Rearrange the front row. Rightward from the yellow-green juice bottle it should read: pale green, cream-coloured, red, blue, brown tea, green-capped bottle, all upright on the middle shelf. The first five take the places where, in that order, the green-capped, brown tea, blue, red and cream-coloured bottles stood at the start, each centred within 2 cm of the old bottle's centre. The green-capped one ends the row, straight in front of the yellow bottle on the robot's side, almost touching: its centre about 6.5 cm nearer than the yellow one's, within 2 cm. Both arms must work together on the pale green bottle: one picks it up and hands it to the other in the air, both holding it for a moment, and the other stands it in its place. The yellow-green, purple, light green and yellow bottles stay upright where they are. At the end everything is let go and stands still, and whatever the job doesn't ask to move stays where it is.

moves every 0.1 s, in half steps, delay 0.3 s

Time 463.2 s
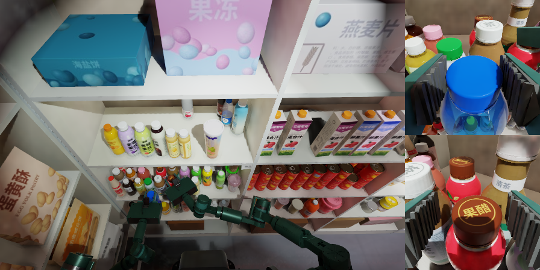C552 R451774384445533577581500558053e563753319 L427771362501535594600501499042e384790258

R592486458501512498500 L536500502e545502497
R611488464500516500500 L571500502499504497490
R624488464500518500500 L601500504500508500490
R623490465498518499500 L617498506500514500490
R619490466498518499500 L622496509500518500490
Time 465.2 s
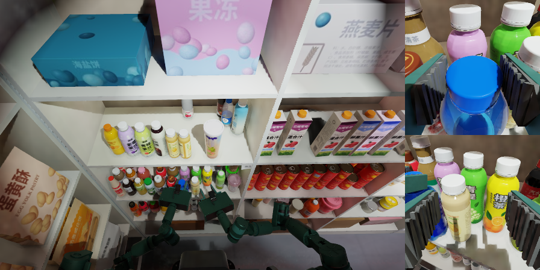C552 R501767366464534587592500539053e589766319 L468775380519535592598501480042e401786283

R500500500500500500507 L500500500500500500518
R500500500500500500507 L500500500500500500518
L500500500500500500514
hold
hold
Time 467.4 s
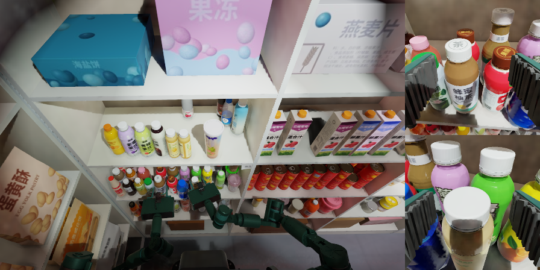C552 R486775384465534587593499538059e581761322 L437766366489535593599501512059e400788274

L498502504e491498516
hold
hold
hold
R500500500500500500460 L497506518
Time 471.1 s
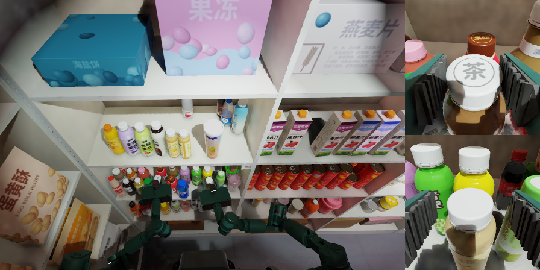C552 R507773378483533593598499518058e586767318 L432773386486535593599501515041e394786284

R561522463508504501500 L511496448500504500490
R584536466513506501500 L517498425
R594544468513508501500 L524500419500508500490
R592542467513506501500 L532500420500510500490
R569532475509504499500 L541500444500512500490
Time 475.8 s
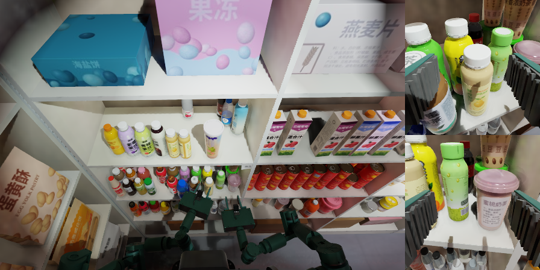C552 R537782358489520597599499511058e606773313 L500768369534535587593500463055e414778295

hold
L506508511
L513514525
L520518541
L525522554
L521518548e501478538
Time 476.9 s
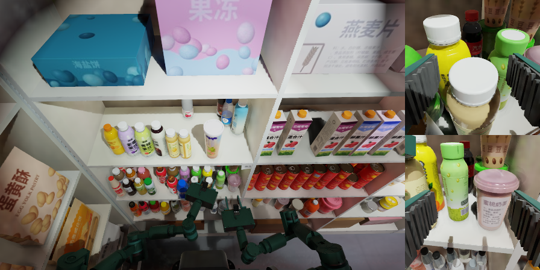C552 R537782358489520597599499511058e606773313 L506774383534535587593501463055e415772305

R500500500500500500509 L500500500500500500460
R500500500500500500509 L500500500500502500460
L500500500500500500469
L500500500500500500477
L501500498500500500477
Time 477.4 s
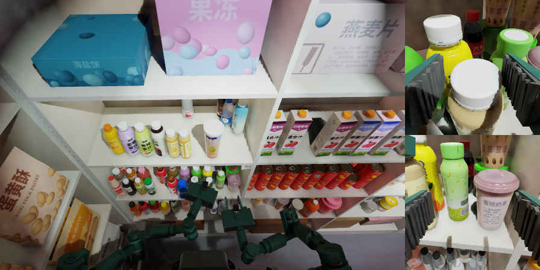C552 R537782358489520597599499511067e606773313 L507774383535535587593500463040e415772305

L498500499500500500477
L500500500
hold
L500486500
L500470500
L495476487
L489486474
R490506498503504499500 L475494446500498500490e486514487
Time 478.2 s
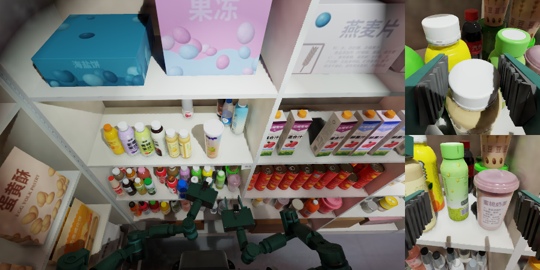C552 R537782358489520597599499511067e606773313 L506773383534536587593501463040e415772305

R477510497504508500500e455504494 L463498423500494500490e483522473
R454520496506516501500e421512477 L459500433500492500490
R437526495506522501500 L458504452500490500490
R442524499506518501500 L434500461501486498490
R454520506506514501500 L408498465500484500490
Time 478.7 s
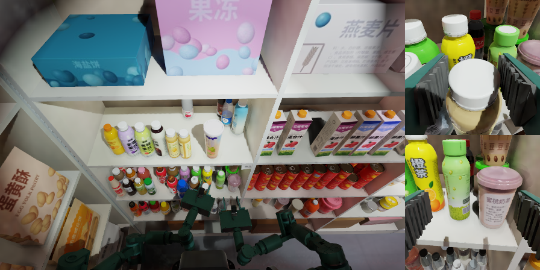C552 R532784358497517599600498504067e598774310 L499771368531536588594501466040e412775301

R473514517503510499500 L389500470500480500490
R491510527 L380502475500476500490
R497504518 L379500488500474500490
R500500504 L386500504500476500490
L385500521500476500490
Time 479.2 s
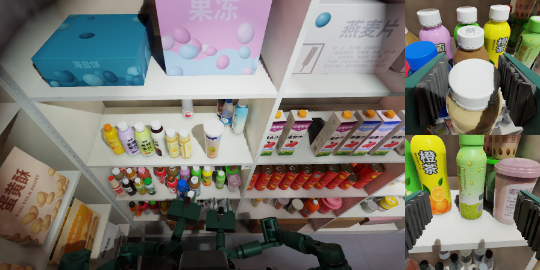C552 R522789360507514599600499493067e581775304 L478770360518535592598501480040e405781294

L382500532500476500490
L405498536500480500490e460508487
L427498534500484500490e473506486
L444500555501488498490
L450500577501490498490
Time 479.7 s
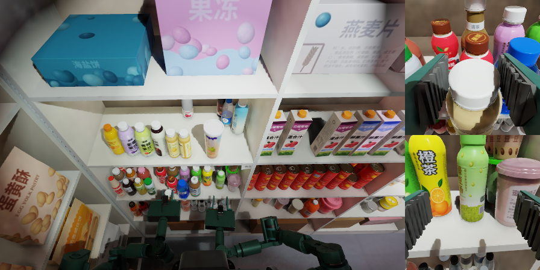C552 R522789362508513599600499492067e581775304 L445770366495536593600502504040e392783292

L466496579500492500490
L481496575
L492504551
L495512526e497502497
L501518509e497508486
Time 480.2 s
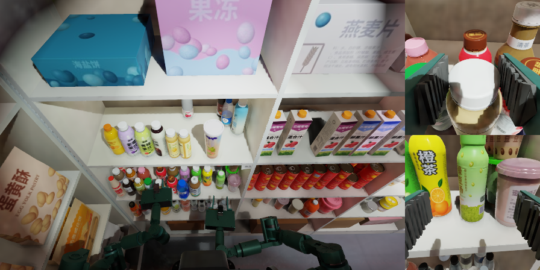C552 R521789362508513599600499492067e581775304 L435770383489536592599501512040e387782295

Re499506491 L499522502
Re499506491 L500514500
hold
hold
hold
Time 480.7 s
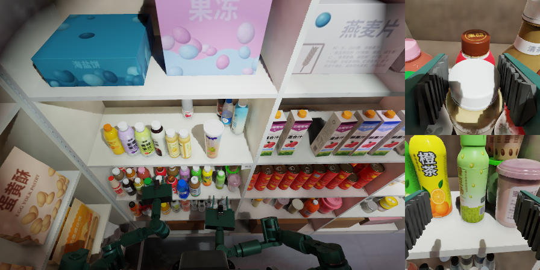C552 R521789362508513599600499492067e581775304 L434774387488536593599501512040e385782295

R500510515 L500498500503500499519
R502520531 L500500500501500498519
R506538557 L502494486500500500514
R508552579 L504490471
R510546585 L505484452
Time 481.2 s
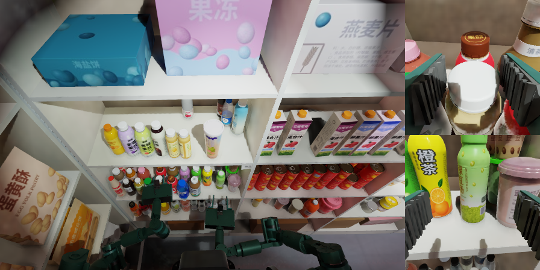C552 R521791365508514599600499492067e582775305 L434774387489535593599500512055e386782295

R508534579 L506478435
R506520572 L496486442500494500500
R507512566 L484494456500488500500
R505506554 L468504469500482500500
R504504543 L456512477500476500500e515510469
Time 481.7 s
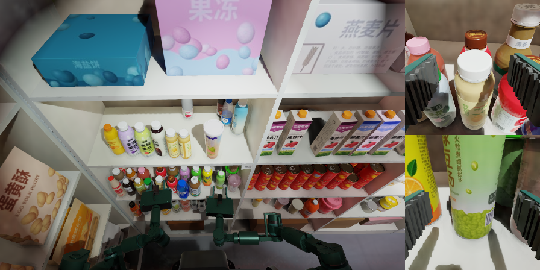C552 R523802385508514599600499492067e583773309 L434769374487534593599500514058e388784291

R501502522 L455516489500478500500e509508473
R501500507 L456518496501482498500
L467516510500488500500
L479514519500494500500
L491506511
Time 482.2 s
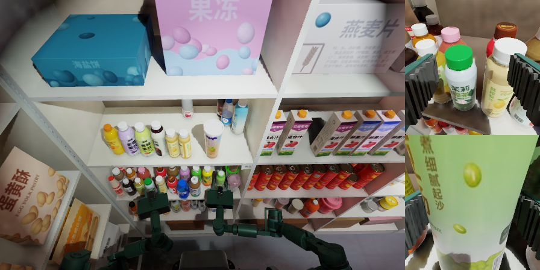C552 R524803394508513599600498492067e583770312 L425772369472535590596501529058e392785286

hold
hold
hold
R500500500502500501460 L496506516500500500496
R498500499502500501460 L491510531
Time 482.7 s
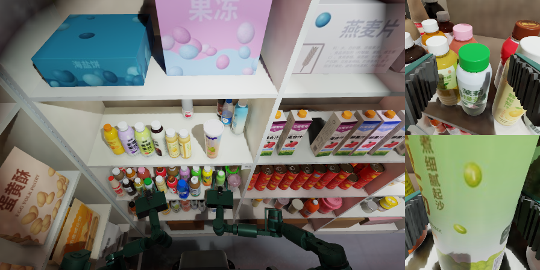C552 R524803394508513599600498492067e583770312 L421774372468535588594501534058e390785286

R500502500500500500460 L482516547
R500502500500500500462 L478522558
R500484500500500500463 L482518549
R500470500500500500463 L486514538
R502480486 L492508518
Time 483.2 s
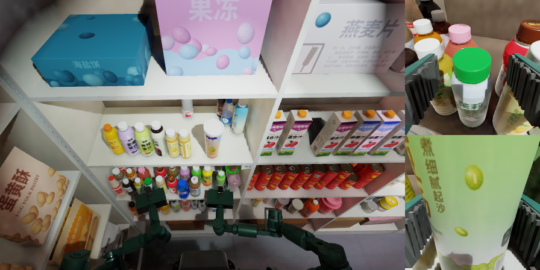C552 R524802395508513599600499492054e583770312 L419777379468535588594501534055e387785288

R500488474 L498502506
R500496448500490500490
R503498425500480500490
R520502413500470500490
R531502407500464500490
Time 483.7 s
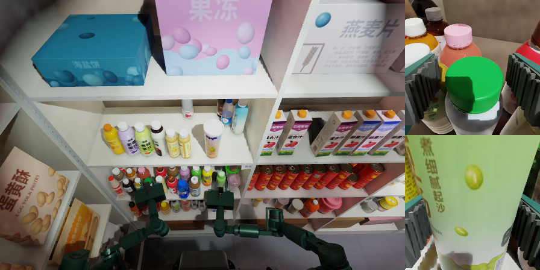C552 R523798388504514599600500496054e589771313 L416780386467535588594501534055e384784291

R540502411501468498490
R541502418500472500490
R532502440502484501490e564506482
R524500458e534510477
R511500479
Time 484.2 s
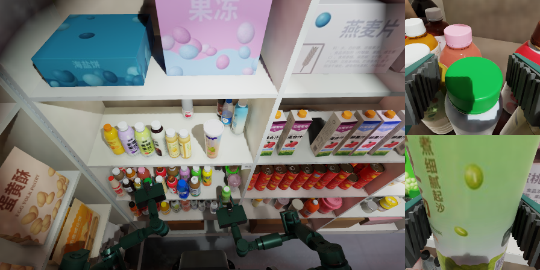C552 R531799364476514596597499524054e610774311 L416780386468535588594501534055e384784291

R502500496
hold
hold
L500500500500500500461
L500500500500500500461
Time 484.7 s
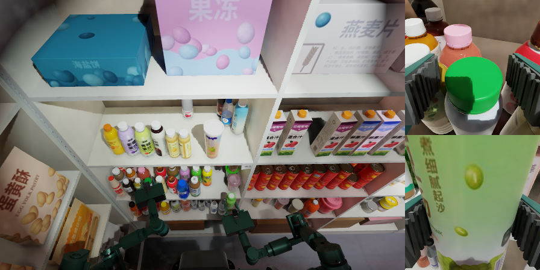C552 R534799359474514596597499526054e617774309 L416780386468535588594501534055e384784291

L500498500500500500470
L500498500500500500471
L500500500500500500471
hold
hold
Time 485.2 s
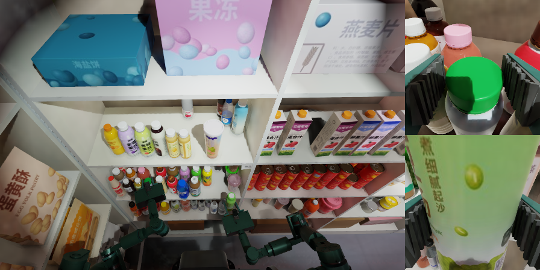C552 R534799359474514596597499526054e617774309 L416780386468535588594501534045e385784291

hold
L500486500
L500470500
L505476487
L511488474
L523494445500502500490
L534498421500504500490
L543500429500508500490
L547500446500510500490
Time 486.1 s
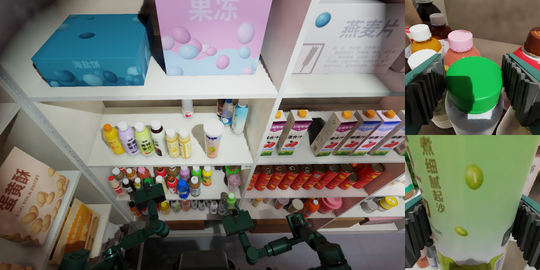C552 R534799359474514596597499526054e617774309 L417776381468535588594501534045e387784290

L568498462501512498490e539508469
L586500471500514500490e552504474
L607500474500518500490
L618498474500520500490
L624496474501522498490
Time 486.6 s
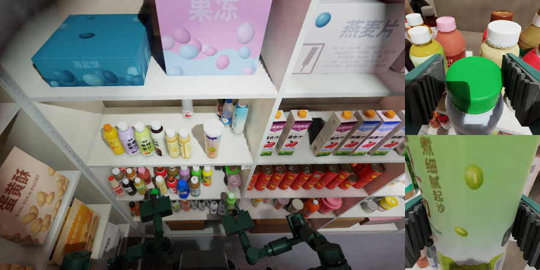C552 R534799359474514596597499526054e617774309 L432776366475536590597501526045e394786282

L622498478501524498490
L624498490500524500490
L623498502500524500490
L624496516502524501490
L624496526502522501490
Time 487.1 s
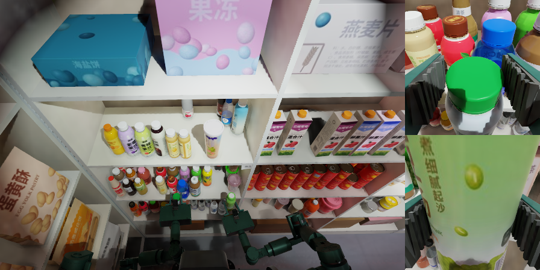C552 R534799359474514596597499526054e617774309 L464776360494536593600501506045e409785280

L609494535501518498490e545464552
L593496542501514498490e539462556
L567494557500510500490
L547496568500508500490
L523494573
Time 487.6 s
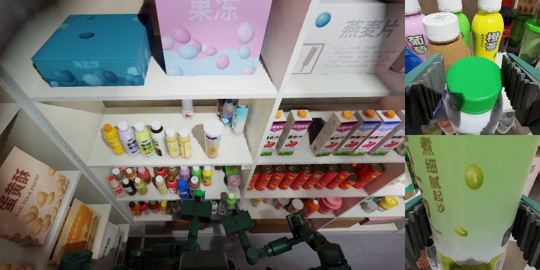C552 R534799359474514596597499526054e617774309 L494776366512536593599501487045e421778289

L506496572e490470559
L499504548e483478549
L495510526502502501490
L499520508
L499522502
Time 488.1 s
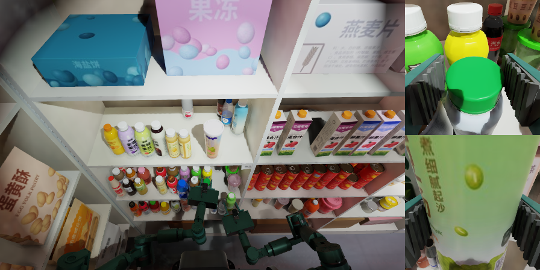C552 R534799359474514596597499526054e617774309 L502776384515536592599501483045e424771301

L500512500
Le495494511
Le497494512
hold
hold
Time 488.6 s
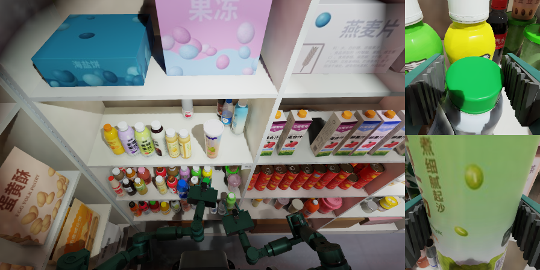C552 R534799359474514596597499526054e617774309 L502780385517535592598501482045e422770303

hold
L500500500500500500514
L500500500500500500508
hold
hold
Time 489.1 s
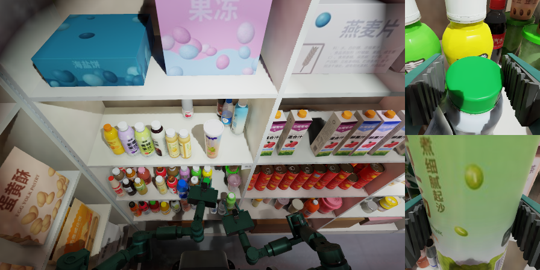C552 R534799359474514596597499526054e617774309 L502780385517535592598501481048e422770304

hold
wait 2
L497494481
L493488465
L492480442
L491474424500502500500
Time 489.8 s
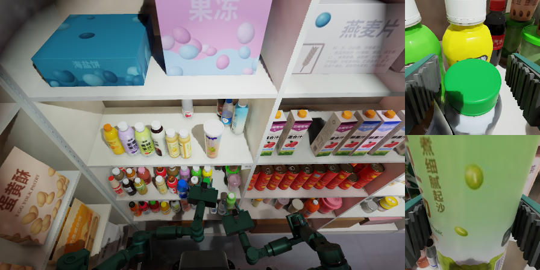C552 R534799359474514596597499526054e617774309 L502779384517535592598501482054e422770304

L512478427500512500500e490508493
L529486436500520500500e489502506
L548484433500530500500
L564484425500536500500
L570484423500538500500
